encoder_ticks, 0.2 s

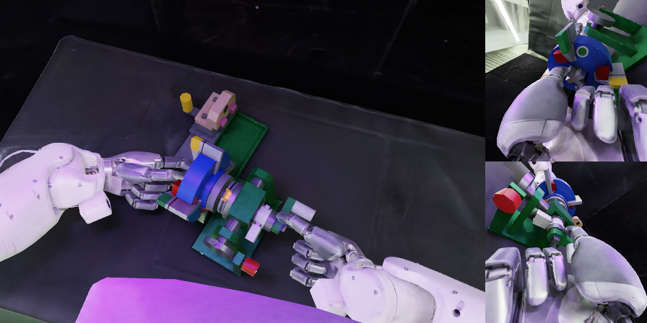R joints 83 -53 -26 113 27 -26 -3, 380 -18 110, 28 96 -7, -3 8 100, 36, tips -47 -71 200, -43 -114 200, -21 -75 99, -2 -79 92, 15 -87 82. L joints 34 -49 39 71 -21 43 -14, 419 161 101, -16 -97 18, 44 -23 -87, 42, tips -50 72 199, -49 125 200, -20 75 102, 0 77 96, 19 83 84. Camera 187 3 796, 38 9 -92, 24 -97 0
2998,1440,1749,3336,2359,1751,2011,36,-47,-71,200,-43,-114,200,-21,-75,99,-2,-79,92,15,-87,82,2436,1490,2487,2854,1811,2534,1883,42,-50,72,199,-49,125,200,-20,75,102,0,77,96,19,83,84

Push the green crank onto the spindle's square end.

2998,1440,1749,3336,2359,1751,2010,40,-47,-70,201,-43,-114,200,-21,-75,99,-2,-79,93,15,-87,82,2436,1490,2487,2854,1811,2534,1883,0,-50,72,199,-49,125,200,-20,75,102,0,77,95,19,83,84
